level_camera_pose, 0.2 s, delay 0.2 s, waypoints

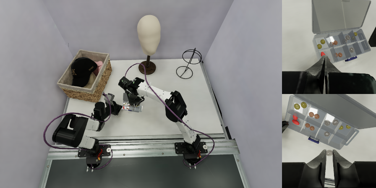R -50 871 453, -9 97 20, 95 3 31, 12. L -145 905 456, 57 32 76, 81 -36 -46, 0. Camera 945, 0 85 53, 100 0 0
R488718363491597520595503531012 L464726364557532576581464454000

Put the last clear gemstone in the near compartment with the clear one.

R482720364490596528598504522000 L463730361557538573581461457000
